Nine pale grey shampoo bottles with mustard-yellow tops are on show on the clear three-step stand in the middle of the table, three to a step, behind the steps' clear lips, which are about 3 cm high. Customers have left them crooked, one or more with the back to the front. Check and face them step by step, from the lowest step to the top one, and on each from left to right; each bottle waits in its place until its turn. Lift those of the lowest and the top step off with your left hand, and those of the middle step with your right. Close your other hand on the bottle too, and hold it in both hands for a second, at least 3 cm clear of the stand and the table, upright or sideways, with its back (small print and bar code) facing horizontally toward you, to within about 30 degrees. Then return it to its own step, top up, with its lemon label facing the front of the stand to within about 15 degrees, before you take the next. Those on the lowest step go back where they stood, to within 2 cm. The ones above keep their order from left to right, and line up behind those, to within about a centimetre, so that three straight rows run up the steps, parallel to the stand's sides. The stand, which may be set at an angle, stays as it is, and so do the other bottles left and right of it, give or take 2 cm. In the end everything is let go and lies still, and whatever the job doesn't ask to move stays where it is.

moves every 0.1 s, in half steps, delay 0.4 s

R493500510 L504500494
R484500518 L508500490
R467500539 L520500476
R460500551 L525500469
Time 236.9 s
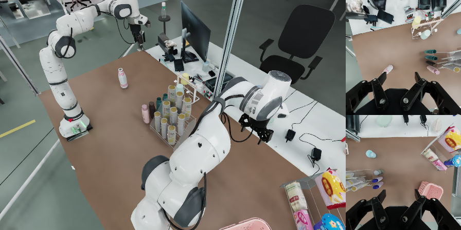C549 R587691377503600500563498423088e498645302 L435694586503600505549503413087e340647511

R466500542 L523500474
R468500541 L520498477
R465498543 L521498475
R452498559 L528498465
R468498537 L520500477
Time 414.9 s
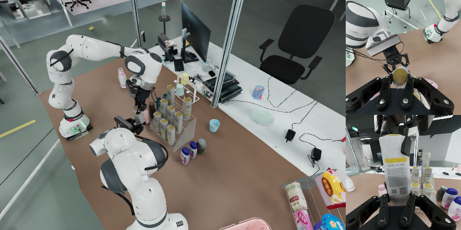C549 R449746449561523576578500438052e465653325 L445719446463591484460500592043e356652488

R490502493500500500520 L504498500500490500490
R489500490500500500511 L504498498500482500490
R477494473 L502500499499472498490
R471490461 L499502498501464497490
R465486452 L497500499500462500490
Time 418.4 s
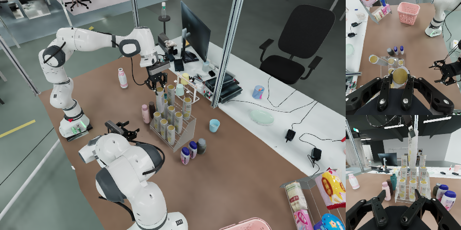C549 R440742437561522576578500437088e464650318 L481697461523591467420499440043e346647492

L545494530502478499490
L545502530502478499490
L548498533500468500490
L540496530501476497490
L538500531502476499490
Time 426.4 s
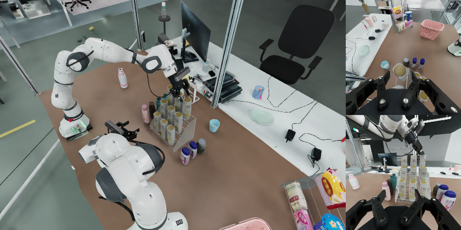C549 R440742437561522576578500437088e464650318 L519718470547579460435500424069e368661498

L511514495
L509510496
L509510496
L511512495
L509508496500500500460
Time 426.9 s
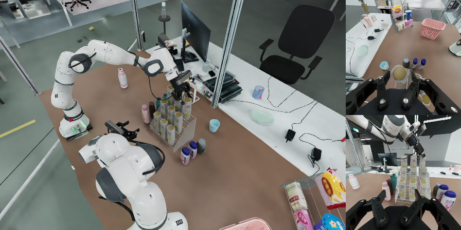C549 R440742437561522576578500437088e464650318 L521722468547579460435500424069e371663498

L506504499500500500460
L503500501500500500460
L500500500500500500460
L500500500500500500460
L502502499500500500460
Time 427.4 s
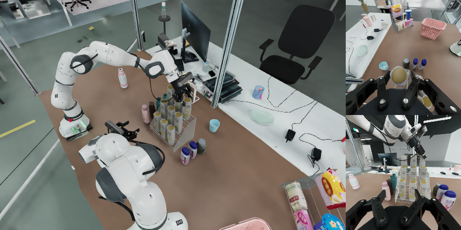C549 R440742437561522576578500437088e464650318 L523725467547579460435500424062e373665498

L500502500500500500460
L500488500500500500460
L500474500
L502446499500498500490
L501426502500494500490
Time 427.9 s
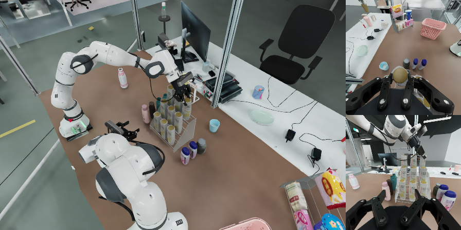C549 R440742437561522576578500437088e464650318 L523725467547579460435500424043e373665498

L500434500
R498500501500504500500 L501440502503486501490
R498500501500510500500 L503436503502474499490
R496500502500510500500 L503432501502474499490
R494500505500518500500 L497438497502470499490
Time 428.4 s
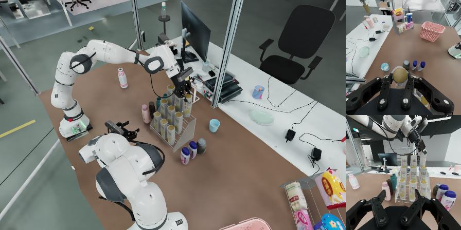C549 R440742437561522576578500437088e464650318 L523716467547578460436499423043e372664497

R496500506500526500500 L498452505501464502490
R488500512498530501500 L490462492502460499490
R482502513498528501500 L476474480502460499490
R488498512500530500500 L462492474503458497490
R488498512499530498500 L453498464501458497490
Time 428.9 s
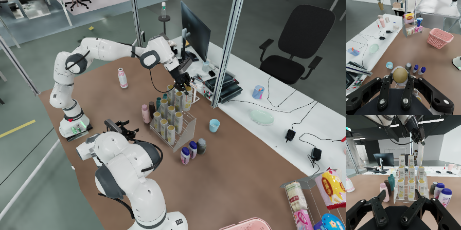C549 R440742438566522572573500432088e462652322 L523701467553579470452499412043e368661494

R485502511499528498500 L444496460501460497490
R489498509500528500500 L443494462502462499490
R494496505498518501500 L464494479502476499490
R495498503498514501500 L460496481502476499490
R497498499501512502500 L452494482501468497490
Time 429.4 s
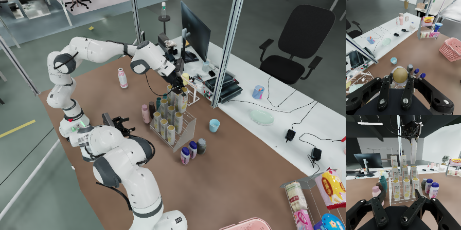C549 R437742441583522552553500415088e454663335 L516697461560579491486499401043e359654487

R500498500500510500500 L452494478503474497490
L449490480501476497490
L448496497499470498490
L448496493502474499490
L441492485502476499490
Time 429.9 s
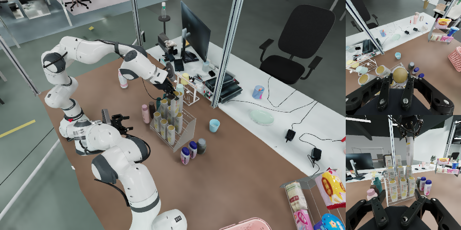C549 R436742442590523536537500407088e448672341 L503697452560579509516500401043e350649483

L439500502502472499490
L439504502502474499490
L437506492501476497490
L439514502501474497490
L434524504501474497490
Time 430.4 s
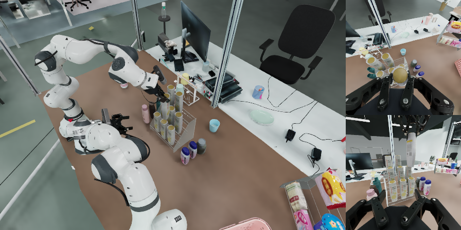C549 R435742443591523536537500407088e447673342 L491696449557579521536500407043e343646482

L433524498499474498490
L436526501501474497490
L439530502502476499490
L460520499501484497490
L459518501499482498490
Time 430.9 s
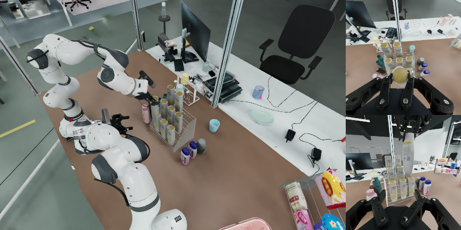C549 R436742442591523536537499407088e447673341 L473702449549579536559500419043e335644483

L457522502499478498490
L449530499502478499490
L467518495502486499490
L477510502502484499490
L480510505499482498490
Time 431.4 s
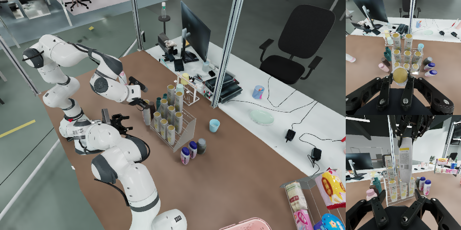C549 R436742442591523536537499407088e447673341 L460709449542579545574500432043e331643483

L479514498499484498490
L485510496499486498490
L487506500500488500490
L490504498500492500490
L490504498500490500490
